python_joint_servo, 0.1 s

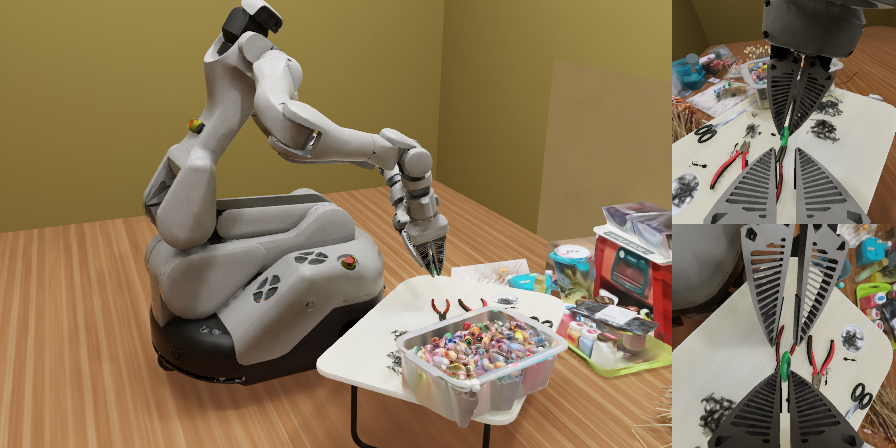R joints -126 -65 51 -131 -5 -28 53, 304 -424 131, 29 8 -96, 94 -22 26, 8. L joints 24 -1 59 -84 9 31 -51, 320 -364 138, -12 -79 -60, -98 20 -7, 24. Base. Head -54 47. Camera -667 -1881 895, 40 85 -34, 90 -43 0
right.servo_j([-2.191, -1.135, 0.895, -2.288, -0.079, -0.491, 0.928])
right.gripper.move(0.008)
left.servo_j([0.414, -0.018, 1.036, -1.467, 0.159, 0.547, -0.894])
left.gripper.move(0.024)
base.move(0.000, 0.000, 0.000)
head.move(-0.949, 0.822)

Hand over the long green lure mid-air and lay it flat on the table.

right.gripper.move(0.002)
left.servo_j([0.414, -0.024, 1.038, -1.460, 0.161, 0.546, -0.890])
